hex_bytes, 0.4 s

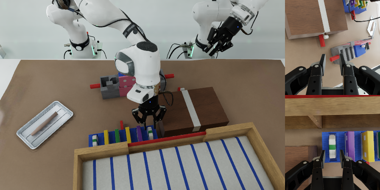R 32 740 398, 5 93 -36, -99 0 -14, 37. L 307 605 708, -59 72 -37, -79 -61 8, 30. Camera 860, 0 80 60, 100 0 0

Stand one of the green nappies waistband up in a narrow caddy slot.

7FE80189180980480F964800800800800800800A73
